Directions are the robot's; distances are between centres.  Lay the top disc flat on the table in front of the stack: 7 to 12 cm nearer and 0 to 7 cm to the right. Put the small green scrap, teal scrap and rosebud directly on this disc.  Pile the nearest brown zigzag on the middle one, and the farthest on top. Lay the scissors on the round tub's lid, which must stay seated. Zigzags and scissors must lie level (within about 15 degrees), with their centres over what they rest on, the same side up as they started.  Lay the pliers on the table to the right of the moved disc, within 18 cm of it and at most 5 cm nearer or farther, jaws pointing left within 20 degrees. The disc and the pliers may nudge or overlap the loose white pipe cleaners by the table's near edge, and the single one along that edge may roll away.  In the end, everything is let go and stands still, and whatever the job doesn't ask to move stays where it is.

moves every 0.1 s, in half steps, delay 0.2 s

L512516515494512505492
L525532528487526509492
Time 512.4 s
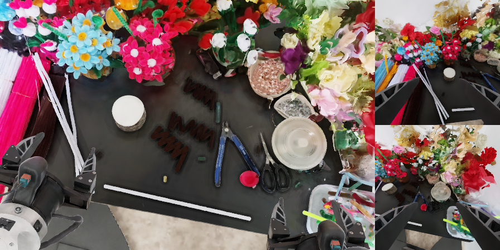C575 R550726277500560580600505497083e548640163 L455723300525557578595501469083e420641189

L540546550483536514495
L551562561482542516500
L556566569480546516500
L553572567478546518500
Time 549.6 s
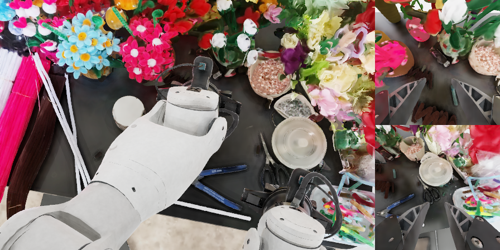C575 R546748284517588544594500465035e530655187 L510758334513587548598497481053e465657251

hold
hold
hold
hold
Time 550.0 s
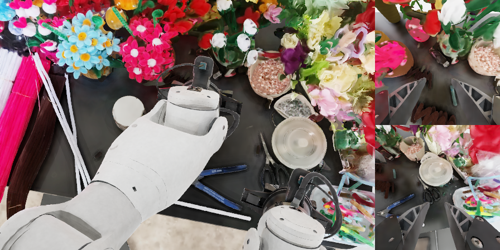C575 R546748284517588544594500465035e530655187 L511758334513587548598496481053e465657251

L491504495500502500485
L483510492498502500485
L476516486496504502475
L479516488496504502482
L479514488496504502483
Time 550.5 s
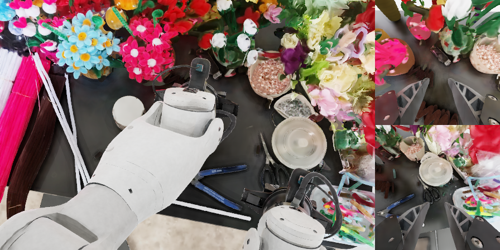C575 R546748284517588544594500465035e530655187 L509759333513587547598496480031e464658250

L481514488496504500490
L489510493498502500495
L496504496
hold
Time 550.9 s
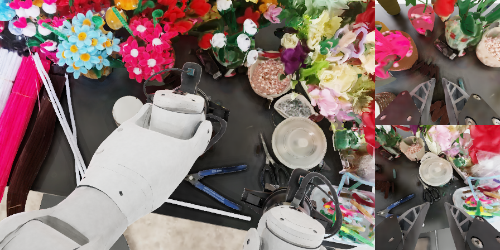C575 R546748284517588544594500465035e530655187 L506762331514588545598496478014e462659250

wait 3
L498508500
L498514500
L500516500
L502516502
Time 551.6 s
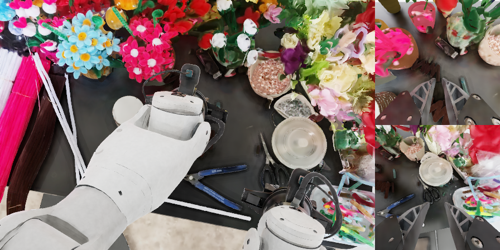C575 R546748284517588544594500465035e530655187 L505763331513588545598496478014e462658251

L505514506
L503510510
L503504506500500500487
L502500500500500500487
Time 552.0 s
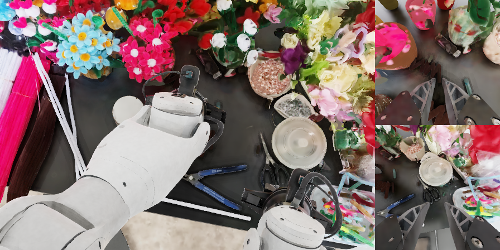C575 R546748284517588544594500465035e530655187 L505766332513588545597497478014e463657254

hold
hold
hold
hold
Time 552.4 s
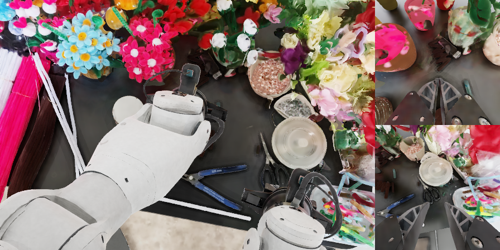C575 R546748284517588544594500465035e530655187 L505766333514588545597496478000e464657255

L505496493
L509492487
L511486487
L511480489
L509476493
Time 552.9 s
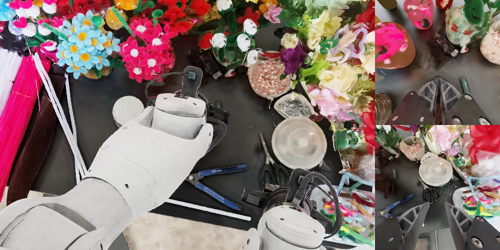C575 R546748284517588544594500465035e530655187 L506765331513588545597496478000e463657253

L507476493
L506476495
L504476496
L500484500e485506494
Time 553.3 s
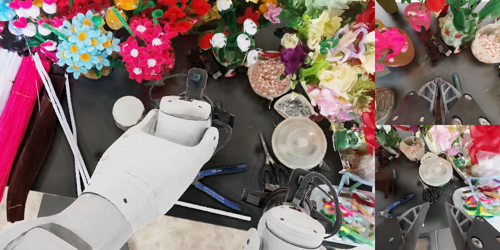C575 R546748284517588544594500465035e530655187 L508760328514589545597496478000e462659247

L498494502e486502501
L496500504
L500498504
hold
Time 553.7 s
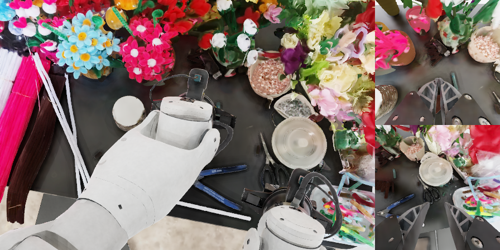C575 R546748284517588544594500465035e530655187 L509758328514588545597496478000e460660246

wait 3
L500500502505514506500
L502500504509528513500
L502502504510538519500
L506502501512544521500
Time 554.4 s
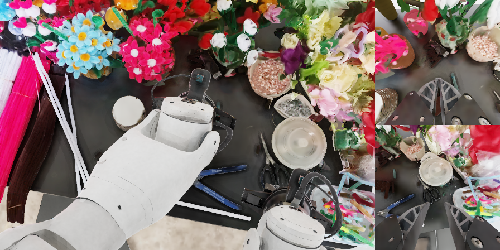C575 R546748284517588544594500465035e530655187 L509758328514588546596500471000e459660246

L502502504515548525500
L504502502515552527500
L502500504517554526500
L500502504517556528500
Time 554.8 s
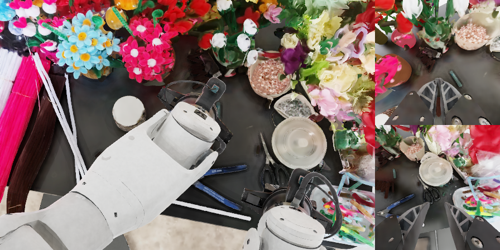C575 R546748284517588544594500465035e530655187 L510758329516585550579519442000e454660250

L503502506515556529500
L503502506515554527500
L499502506515550525500
L499502506514548523500
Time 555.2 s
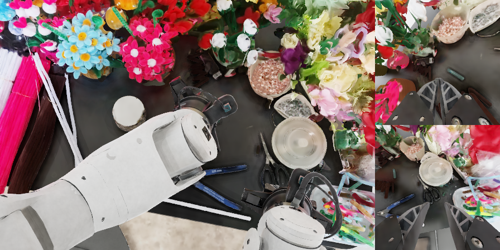C575 R546748284517588544594500465035e530655187 L511758330521582553538543418000e448659256

L501500508512540521500
L499502506510534519500
L502504516507520509500
L497506528502506504500
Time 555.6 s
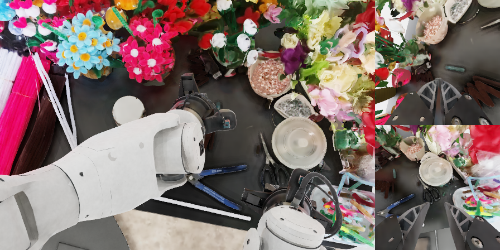C575 R546748284517588544594500465035e530655187 L511759331525581553504554416000e446657261

L499506532
L501506532
L495508531
L495508533
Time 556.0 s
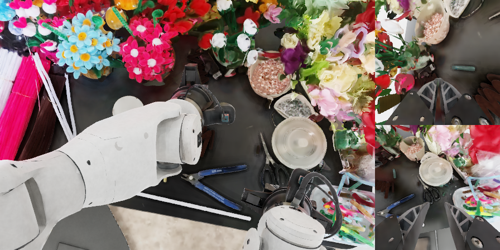C575 R546748284517588544594500465035e530655187 L511760336525581553501555416000e449656265

L497506526
L496504521
L495502511
hold
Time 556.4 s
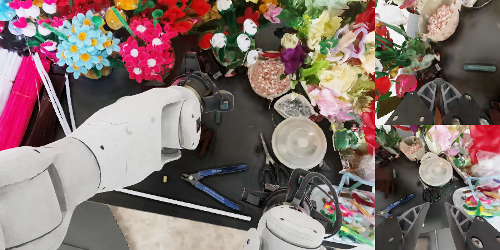C575 R546748284517588544594500465035e530655187 L510761342525581553501555416000e455653268

hold
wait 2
L500506500
L500510500
L502508500
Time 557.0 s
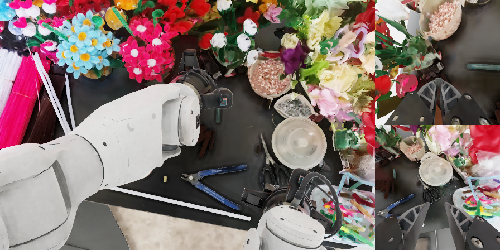C575 R546748284517588544594500465035e530655187 L510762343525581553501555416000e457653268

L500506502
L500506502
L500504502
L498502498
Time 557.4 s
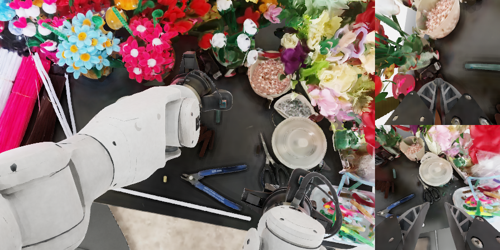C575 R546748284517588544594500465035e530655187 L510763343525581553501555416000e461652268

L500500496
L499500492
L499502490
L501502492
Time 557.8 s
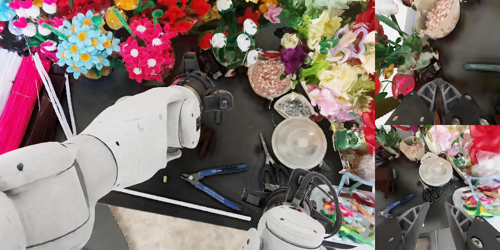C575 R546748284517588544594500465035e530655187 L510764342525581553501555416000e462651268

L502500496
hold
hold
hold
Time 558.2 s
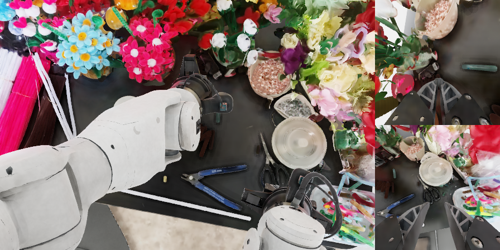C575 R546748284517588544594500465035e530655187 L510763342525581553502555416000e460652267

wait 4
L501500506
L501500512
L503498510
L498500504
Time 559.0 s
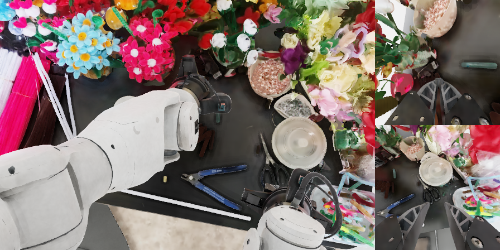C575 R546748284517588544594500465035e530655187 L510764342525581553501554416000e461652268

L500502502
hold
L500502498
L500502496e488506497
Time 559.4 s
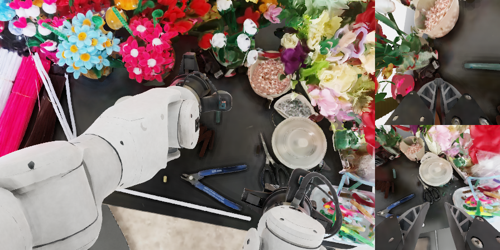C575 R546748284517588544594500465035e530655187 L510764343525581553501555416000e465650268

L499502494
L499502490
L499502492e479510496
L502502496
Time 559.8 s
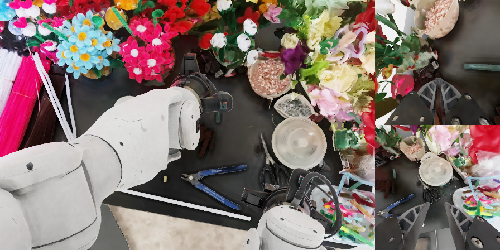C575 R546748284517588544594500465035e530655187 L510764342525581554501555417000e464651268

hold
hold
hold
hold
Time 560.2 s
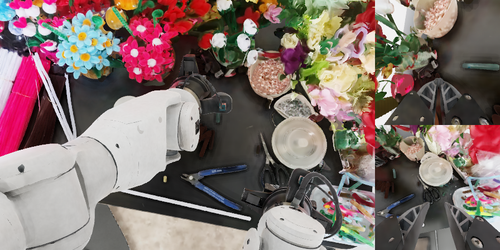C575 R546748284517588544594500465035e530655187 L510764342525581554501555417000e462652268

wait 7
L499500494
L499500494
L499502494
L497502492
L497502494
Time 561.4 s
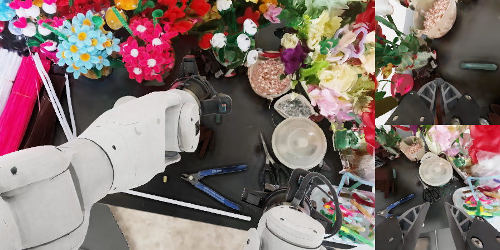C575 R546748284517588544594500465035e530655187 L510764341525581553501555416000e460652267

hold
hold
hold
L497500490
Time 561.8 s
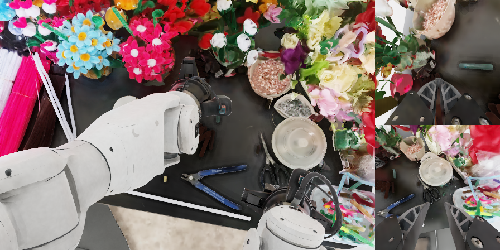C575 R546748284517588544594500465035e530655187 L510764341525581553501555416000e458653267

L498500480
L501502476
L503502474
L501500474
L499500474
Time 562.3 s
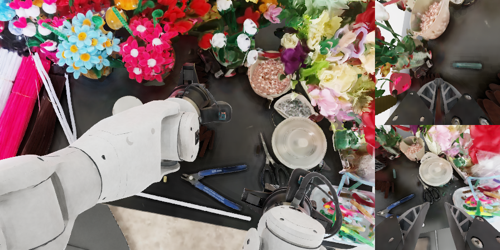C575 R546748284517588544594500465035e530655187 L510764336525581553501555416000e454655265

L501500474
L501502474
L500502478
L498500480
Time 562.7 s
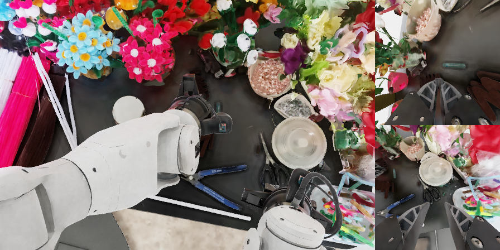C575 R546748284517588544594500465035e530655187 L510764331525581553501555416000e450657262

L499500488
L500502496
hold
hold
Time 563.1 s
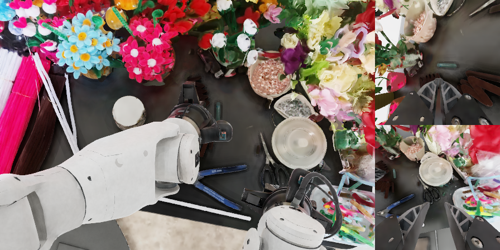C575 R546748284517588544594500465035e530655187 L510764329525581553501555416000e448657261

L498500498500508500500
L498500498500516500500
L496502500500518500500
L496502500500518500500
L496492500498510500500
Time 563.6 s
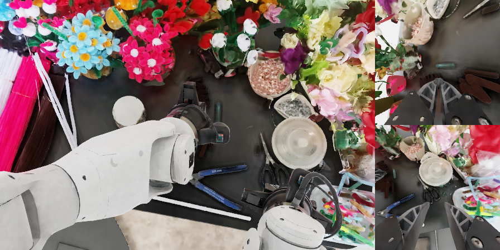C575 R546748284517588544594500465035e530655187 L510764329530580551494555417000e445657262

L496482500
L502480504500492496500
L509482505497482490500
L507486507494470485500
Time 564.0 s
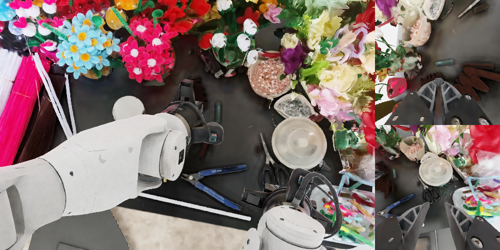C575 R546748284517588544594500465035e530655187 L509762328532581549492554416000e442657262

L509486509492462481500
L509490505490456477500
L507490509489450475500
L505492510487446475500
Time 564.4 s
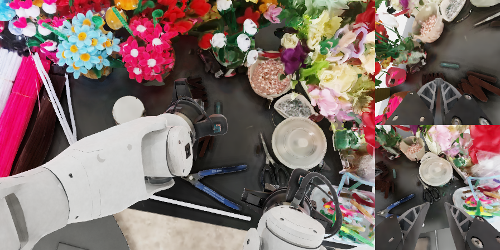C575 R546748284517588544594500465035e530655187 L509761329528581552522547414000e444658259

L503494512487444475500
L499496512485444475516
L499498508485444473516
L499498510487444475527
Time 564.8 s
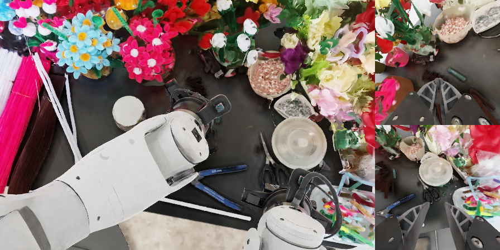C575 R546748284517588544594500465035e530655187 L510760330523582553557533425003e449660254

L499500508487444475517
L499498510488448477524
L497500510488452479517
L499498510490458481509
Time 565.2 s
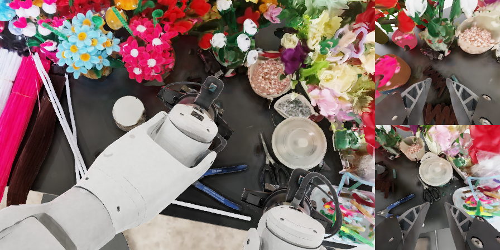C575 R546748284517588544594500465035e530655187 L510760331515584552590510457039e458659251

L499498512492462483500
L498500516497476490500
L498502520500488496500
L498500514500494498500
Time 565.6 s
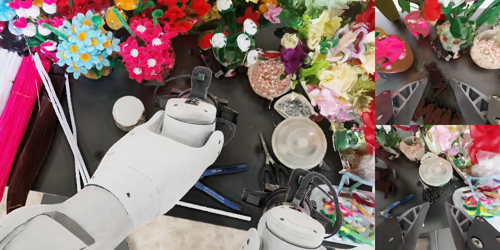C575 R546748284517588544594500465035e530655187 L510761332513586550598497480048e463658252

L501496508
L503496506
L501496506
L503494506
